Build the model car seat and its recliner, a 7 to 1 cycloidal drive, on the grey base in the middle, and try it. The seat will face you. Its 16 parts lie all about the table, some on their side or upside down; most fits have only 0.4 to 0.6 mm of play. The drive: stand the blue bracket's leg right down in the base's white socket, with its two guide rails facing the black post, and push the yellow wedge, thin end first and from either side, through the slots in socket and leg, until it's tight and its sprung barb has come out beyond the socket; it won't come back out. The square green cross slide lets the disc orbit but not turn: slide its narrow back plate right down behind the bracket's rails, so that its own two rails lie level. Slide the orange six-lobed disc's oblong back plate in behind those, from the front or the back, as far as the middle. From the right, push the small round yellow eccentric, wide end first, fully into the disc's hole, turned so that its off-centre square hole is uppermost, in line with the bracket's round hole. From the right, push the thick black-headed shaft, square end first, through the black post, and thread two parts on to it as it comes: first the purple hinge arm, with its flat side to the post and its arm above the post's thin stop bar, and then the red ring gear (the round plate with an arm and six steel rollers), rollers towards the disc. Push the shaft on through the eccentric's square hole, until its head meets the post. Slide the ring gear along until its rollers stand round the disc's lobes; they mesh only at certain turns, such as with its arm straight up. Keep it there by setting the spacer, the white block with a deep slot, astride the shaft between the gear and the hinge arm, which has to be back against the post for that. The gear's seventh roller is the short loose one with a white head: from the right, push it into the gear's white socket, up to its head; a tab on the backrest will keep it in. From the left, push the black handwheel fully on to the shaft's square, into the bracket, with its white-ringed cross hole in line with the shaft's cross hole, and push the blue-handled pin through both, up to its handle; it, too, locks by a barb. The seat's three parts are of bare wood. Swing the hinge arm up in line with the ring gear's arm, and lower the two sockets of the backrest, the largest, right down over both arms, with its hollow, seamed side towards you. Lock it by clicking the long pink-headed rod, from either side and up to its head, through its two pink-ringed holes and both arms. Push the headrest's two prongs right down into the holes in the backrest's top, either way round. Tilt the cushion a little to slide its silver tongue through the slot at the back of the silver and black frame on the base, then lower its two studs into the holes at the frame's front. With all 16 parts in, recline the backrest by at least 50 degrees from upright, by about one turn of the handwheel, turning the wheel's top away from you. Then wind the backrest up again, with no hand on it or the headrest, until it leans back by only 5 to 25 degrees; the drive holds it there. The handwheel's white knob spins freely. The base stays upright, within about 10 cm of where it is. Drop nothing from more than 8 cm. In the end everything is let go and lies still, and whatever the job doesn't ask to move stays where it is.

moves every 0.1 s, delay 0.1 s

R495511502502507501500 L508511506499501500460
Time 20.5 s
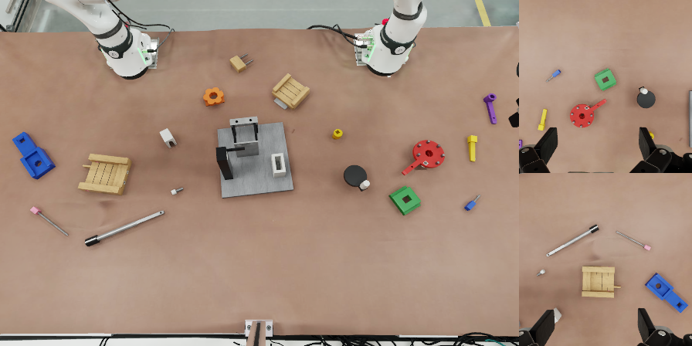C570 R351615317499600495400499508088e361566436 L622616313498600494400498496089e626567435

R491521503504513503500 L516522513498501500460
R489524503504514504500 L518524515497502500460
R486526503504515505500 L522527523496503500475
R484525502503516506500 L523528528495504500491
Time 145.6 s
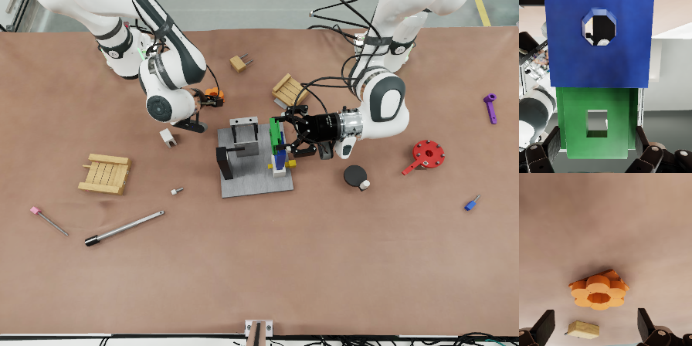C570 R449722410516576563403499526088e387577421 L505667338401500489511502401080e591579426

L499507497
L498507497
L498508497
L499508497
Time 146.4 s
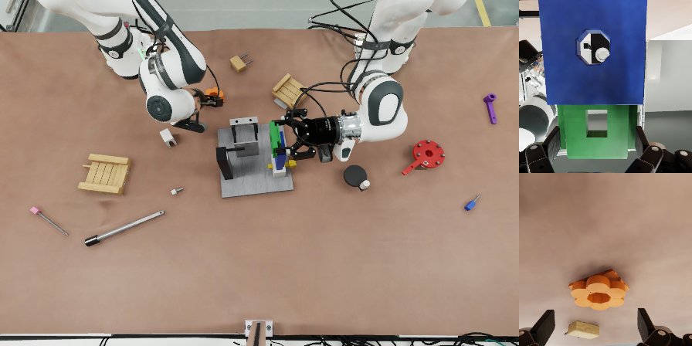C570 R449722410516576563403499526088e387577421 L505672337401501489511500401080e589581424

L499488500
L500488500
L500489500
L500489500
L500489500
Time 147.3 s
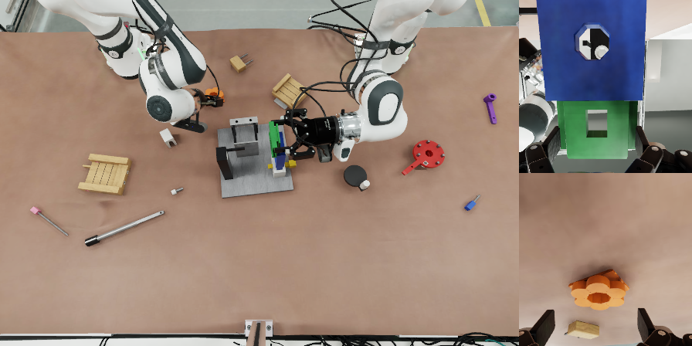C570 R449722410516576563403499526088e387577421 L504670337401500489511500401080e589580424

hold
L501504501
L501508502
L501509502
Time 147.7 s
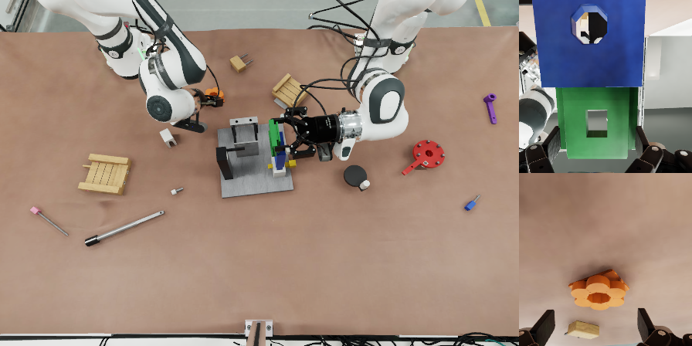C570 R449722410516576563403499526088e387577421 L504667337401499489511500401080e590579425

L501508502
L501508503
L501508503
L500515503
L500523502
L500529502
L500535502
L500538500
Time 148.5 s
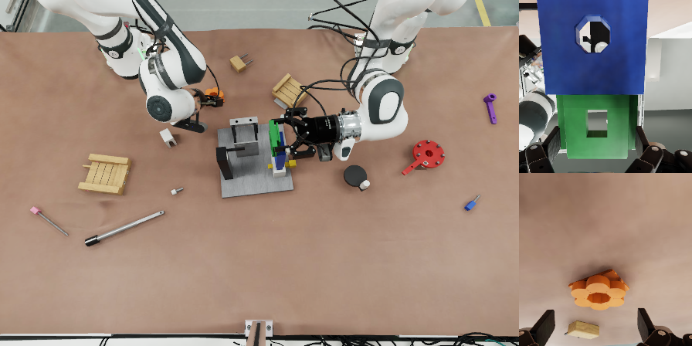C570 R449722410516576563403499526088e387577421 L504670337401501489511501401080e589580424

L498532500
L498531500
L498533500
L498531500
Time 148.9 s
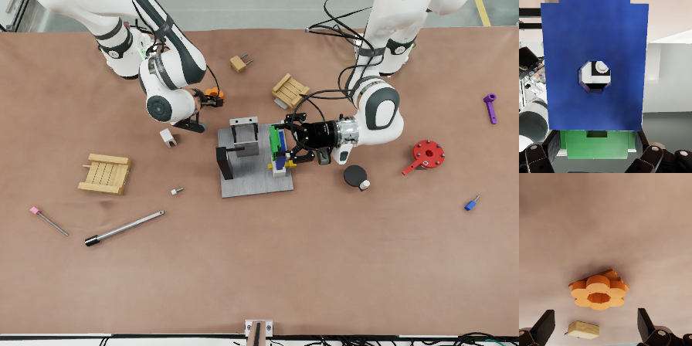C570 R449722410516576563403499526088e387577421 L505677337401500488512502401080e585584422

L497530500
L498528500
L498526500
L498524500
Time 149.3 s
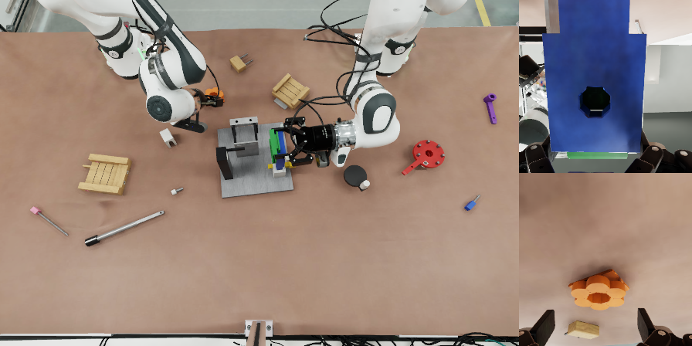C570 R449722410516576563403499526088e387577421 L505682337401501489511501401080e583587420

L498523500
L498522500
L498519500
L499516500e496511489
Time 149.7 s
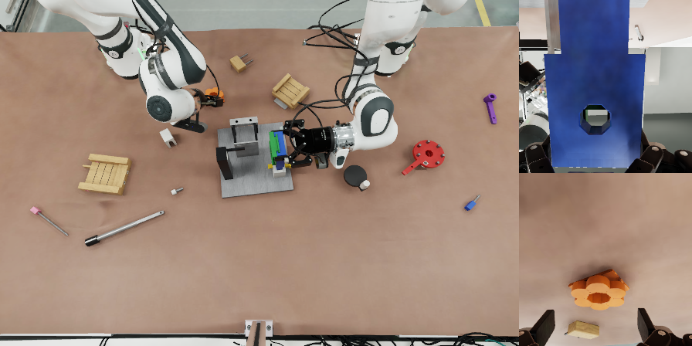C570 R449722410516576563403499526088e387577421 L505686337401501489511501401080e581589419

L499514500e497510490
L499512500
L499510500
L498510500
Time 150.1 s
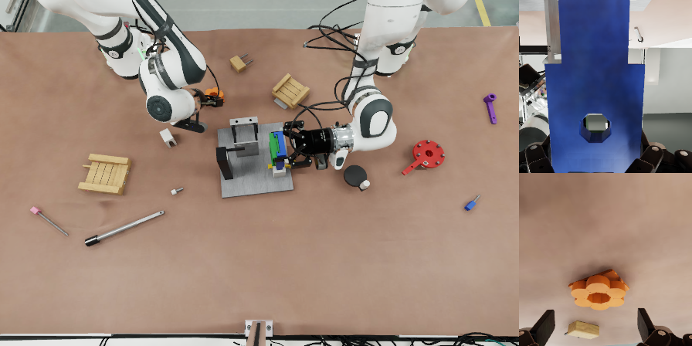C570 R449722410516576563403499526088e387577421 L505687337401501488512501401080e581590417

L498510500
L498509500
L499505500
L499502500
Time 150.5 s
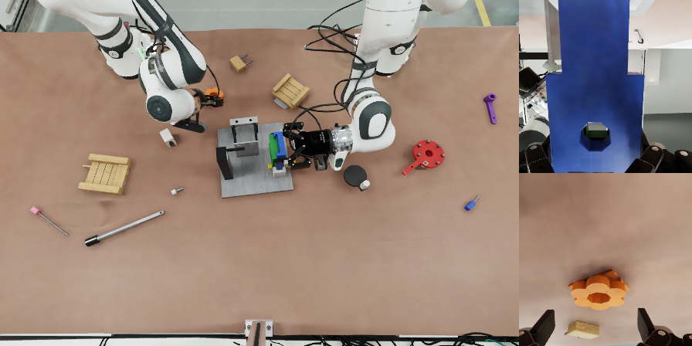C570 R449722410516576563403499526088e387577421 L504689337401501489511501401080e581591416

L499502500
L499502500
L499502500
L499502500
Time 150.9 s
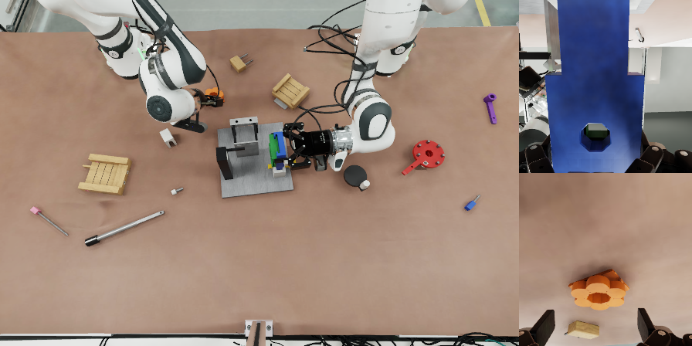C570 R449722410516576563403499526088e387577420 L504689337401500489511501401080e580592416

L499502500
L499502500
L499502500
L499502500
L499502500
R501504503 L499501500
R502508506 L500500501
R502511508
R503512509
R504513509
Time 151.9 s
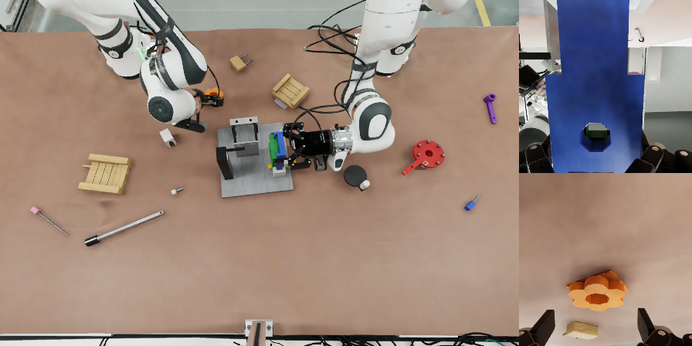C570 R449723411515576564403498525088e388577420 L504689337401500489511500401080e580592416

R505512509
R505511509
R505511509
R504510509
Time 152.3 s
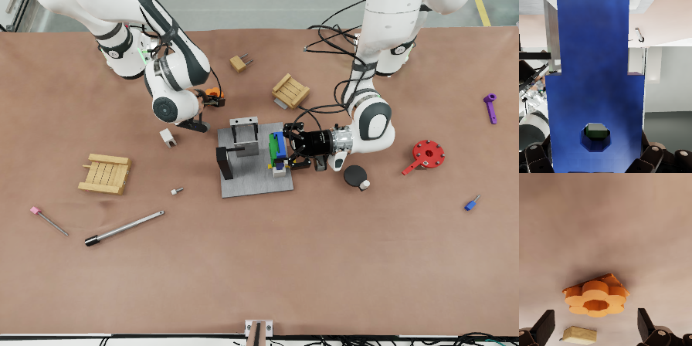C570 R450727413514576564403498524088e389579418 L504689337401500489511500401080e580592416

R504510509
R504508508498502499500
R504507507498502498500
R504506507499502498500
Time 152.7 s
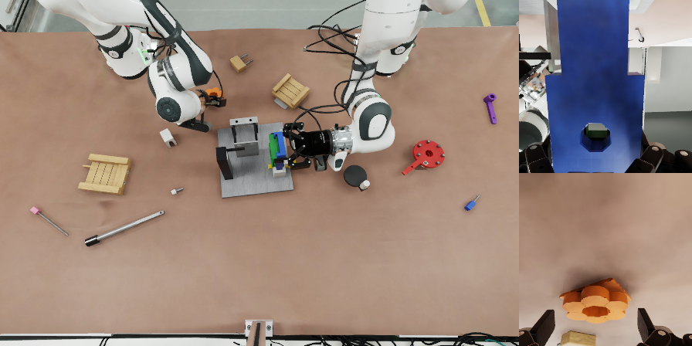C570 R450729414513576564403497524088e391580417 L504689337401500489511500401080e580592416

R503506508499503498500
R503506508499503498500
R502506508499503499500
R502506508499502499500
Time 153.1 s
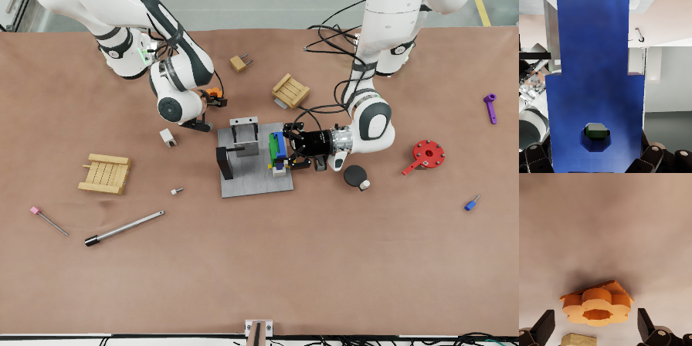C570 R451730415514576564403498524088e391581417 L504689337401500489511500401080e580592416

R502504507499502499500
R502503506498503499500
R502502505498503498500
R501501505498503498500
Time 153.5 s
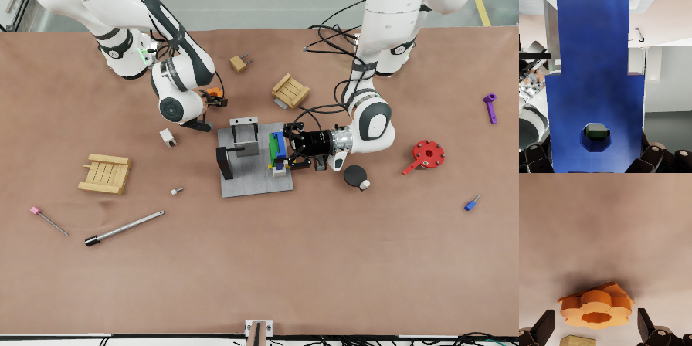C570 R451731416513576564403497524088e392581416 L504689337401500489511500401080e580592416

R500501505499502499500
R500501505
R499500504
R499499503
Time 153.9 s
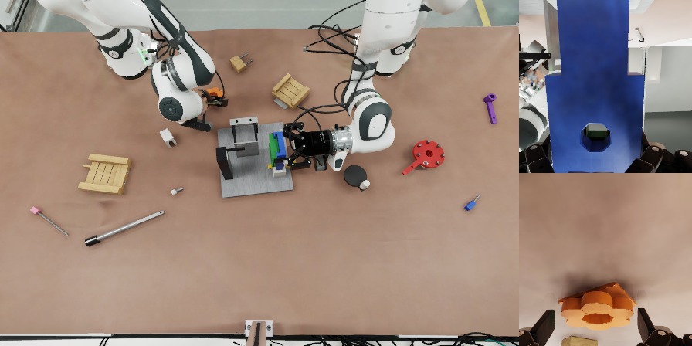C570 R451732417515576563403498525088e392581416 L504689337401500489511500401080e580592416

R499498502
R499497500
R500496500
R500496499
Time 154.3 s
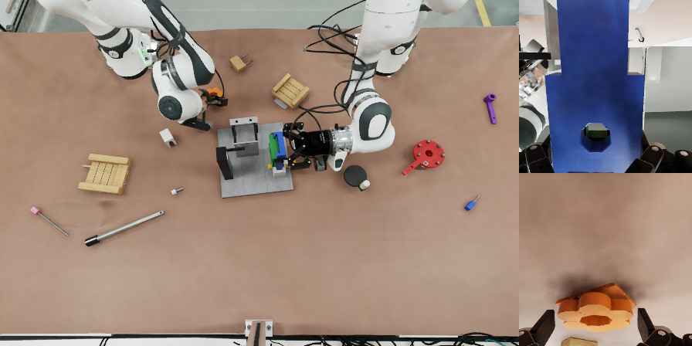C570 R451733417515576563403498526088e392581417 L504689337401500489511500401080e580592416

R500496499
R500496500
R499497500
R499498501
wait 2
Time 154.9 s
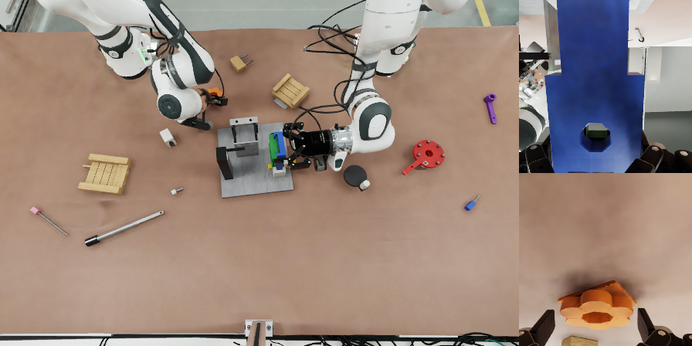C570 R451732417515577562403499525088e392580417 L504689337401500489511500401080e580592416

hold
hold
hold
R500500500500501500460 L500500500500500500514
R500500500500501500460 L500500500500500500509
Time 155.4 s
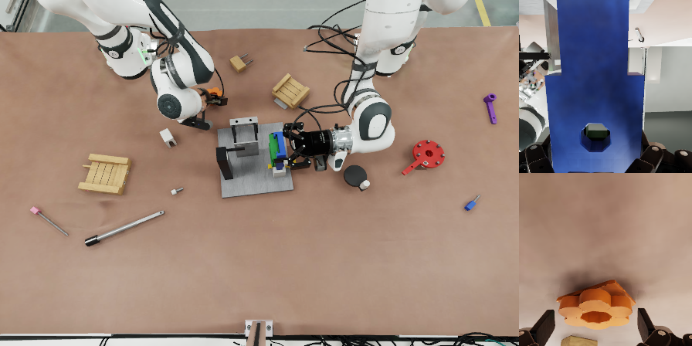C570 R451732417515577562403499525088e392580417 L504689338401500489511500401080e580592416

R500500500500500500460 L500500500500500500509
R500500500500500500460 L500499500500500500505
R500500500500500500460 L501493499
R500500500500500500460 L502490496
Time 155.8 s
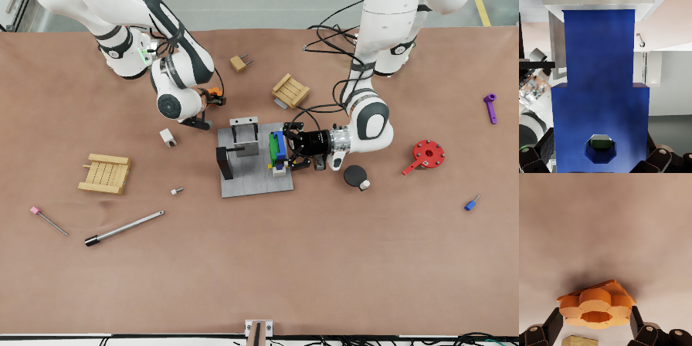C570 R451732417516576563403499526074e392580417 L504692339401502489511500401089e580592416

L503490496
L502490496
L502490497
L501491498
L501493499
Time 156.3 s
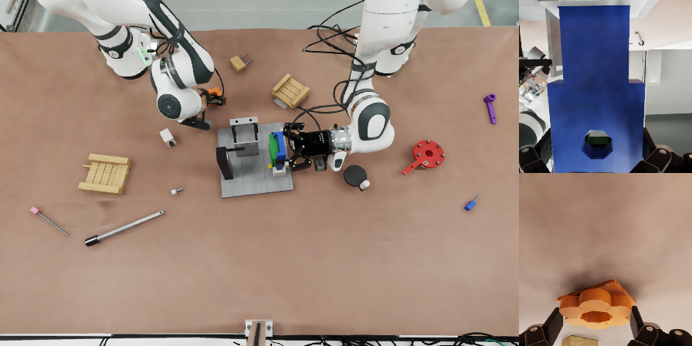C570 R451732417516576563403499526074e392580417 L504691338401502489511500401089e580592416

L500495500
L501497500
hold
hold
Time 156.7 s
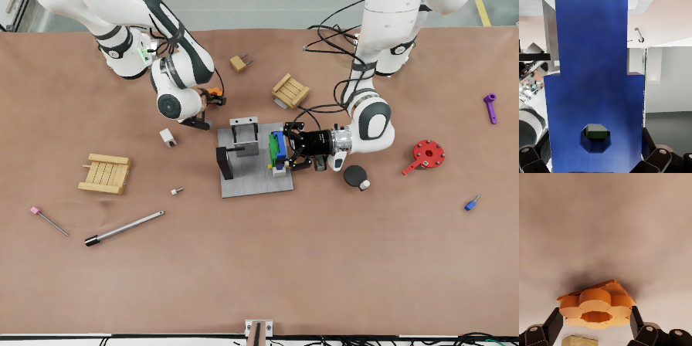C570 R451732417516576563403499526074e392580417 L504689337401500489511499401089e580591416

hold
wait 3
R500485499499499499490 L515500504
R500470499 L530500505
R500467500 L532500505
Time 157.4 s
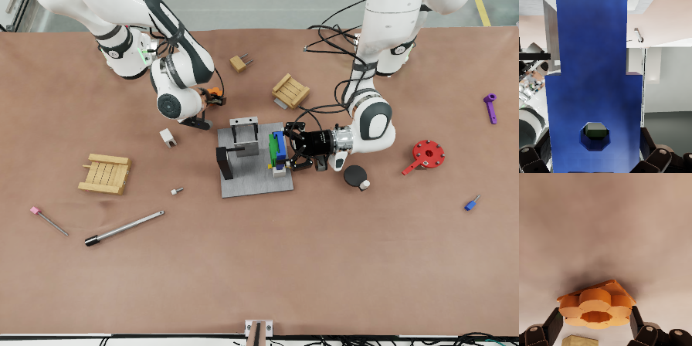C570 R452731417516577562403499526074e391580418 L506689337401500489511500401089e581591416

R499461499496495494490 L539501508499502497500
R499459499493492490490 L542501511497503495500
R498465500493492490490 L536500511496503494500
R498461499492490487490 L532501513494505489465
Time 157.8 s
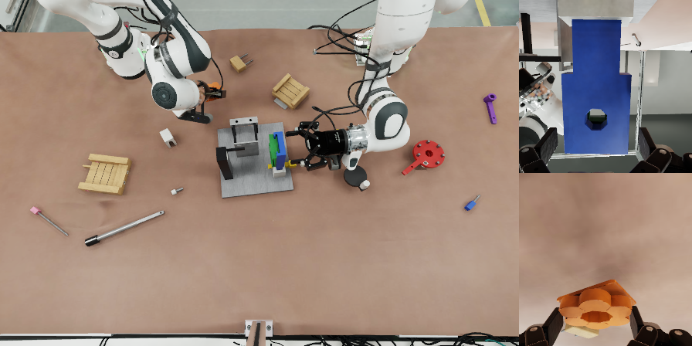C570 R453721416518579559402506521074e387574426 L517690338401502489511502401089e584589415

R499457498491488484490 L527503515492508483465e521476515
R501453496489486482490 L525506517490510478467e523472521
R502449495488485481490 L523506517488510475485
R504448493487484481490 L522506518488510474500
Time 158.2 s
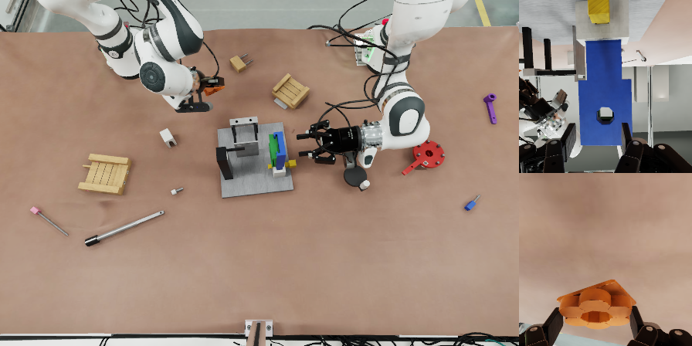C570 R454710415523581554403523507074e381568437 L526692341401517496504497400054e589584417

R506449491487484480490 L521507520488510474500
R511453486487484480490 L521509521488511474500
R516458482487484480490 L521510520488511474500
R522465476488484480490 L522510519488510474500
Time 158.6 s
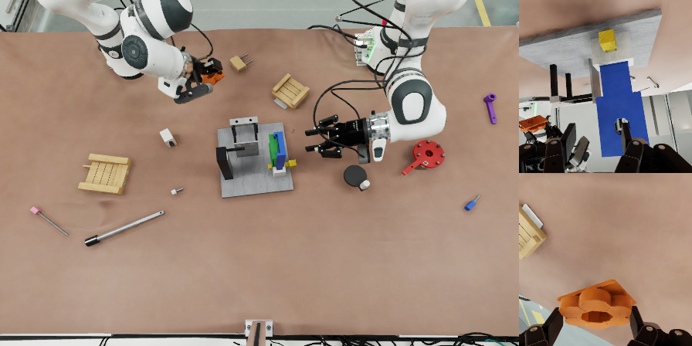C570 R457696412531583546410541487074e374565449 L533695346409541503492488401054e595577425

R527470472489484480490 L522509518489510475500
R532476466489485480490 L521507518490510475500
R537480461489485480490 L521506517490510476500
R540486457488485480490 L521505516490509476500
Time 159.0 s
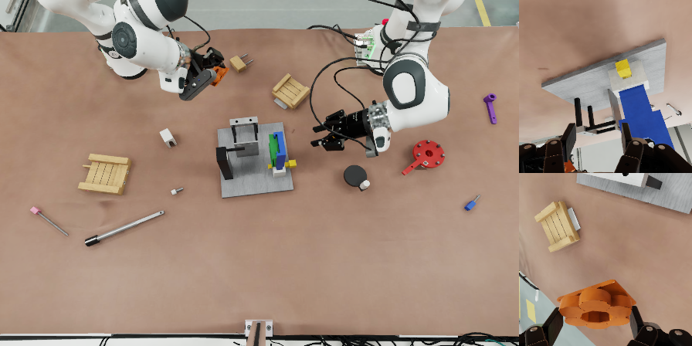C570 R463687407540582541423555466074e372564453 L540699352423564507477482404054e602572432

R542492455488484480490 L521505516490509476500
R544499454489484480490 L521504515490509476500
R546504453489484480490 L520503514489509477500
R547508451490484480490 L520502513489509478500
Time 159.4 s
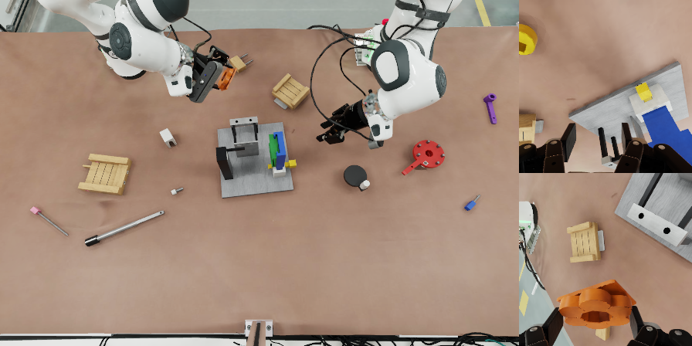C570 R472682398550579536442562446074e374565449 L547703358444583507462483409054e609568437

R547509450490484480490 L519502513489510478500
R547510450490485480490 L518502513489510479500
R547510449489485480490 L516502512489509479500
R546512450489485480490 L514503511489509480500
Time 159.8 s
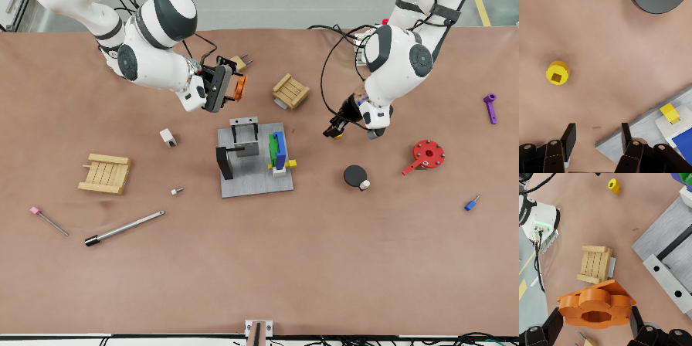C570 R483683388559572536465563431074e379568438 L555706364469595505449488415054e617566439

R546513450489485480490 L514503510489509480500
R544520452489485480490 L515504509489509480500
R542525456489485480490 L515504507489509480500
R533523465493489485490 L509502503492507487500
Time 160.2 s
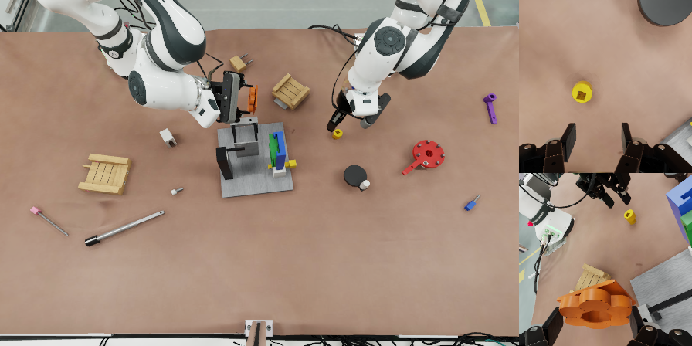C570 R493685378566566537489557418074e384573427 L561709369493600498438494421054e620566441

R527524468495491487490 L509502502494506488500
R522521469497493489490 L510503501495505488500
R519518470498494490490 L511503500494505488500
R517516472499495491490 L509503499495504489500
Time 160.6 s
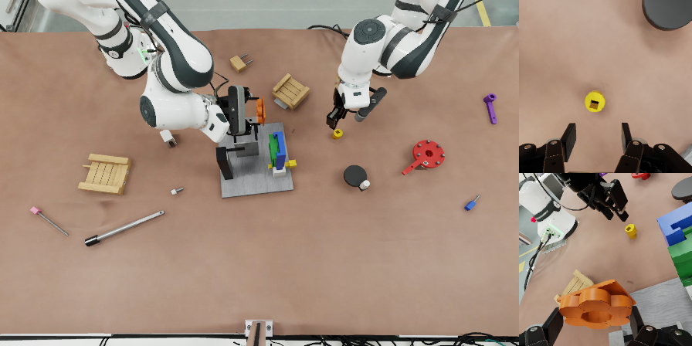C570 R498690371569561538503551414074e388579418 L564711372506600492433498426054e620566441

R514512474500497493490 L506505497496503493500
R512510477501498495490 L504507494497502495500
R511507478501499496490 L504509491497501496500
R510506480502499497490 L503510489497501497500
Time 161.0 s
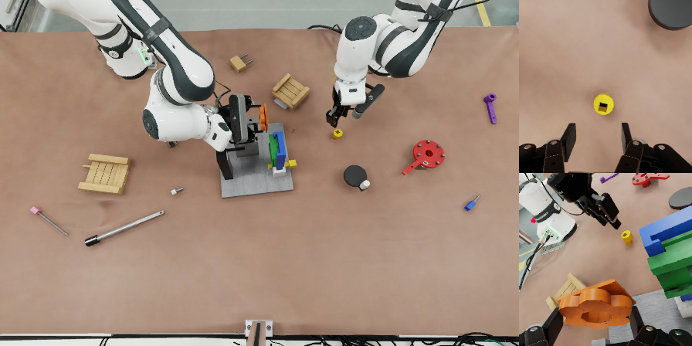C570 R500692366571559538507549413074e390582413 L566713374511599490431500427054e619566442

R508507480502498498490 L502511488497501497500
R507508480502498498490 L500512487497501498500
R505510481 L499511487497501498500
R503512484 L498509488497501499500
